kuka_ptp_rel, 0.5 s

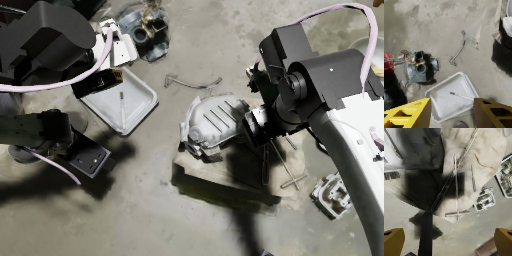R joints 46 106 102 -83 8 -8, 261 -89 542, 13 -5 -99, 81 -57 14, 79. L joints -43 48 61 -70 -21 7, 182 245 600, 61 -8 -79, -56 -75 -36, 36. Camera 39 -24 1064, 23 14 -96, 52 -85 0

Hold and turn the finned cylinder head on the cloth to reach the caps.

R: PTP_REL {A1 4.53, A2 13.58, A3 13.68, A4 -2.70, A5 -3.09, A6 -6.81}
R: GRIP(78.2)
L: GRIP(35.8)
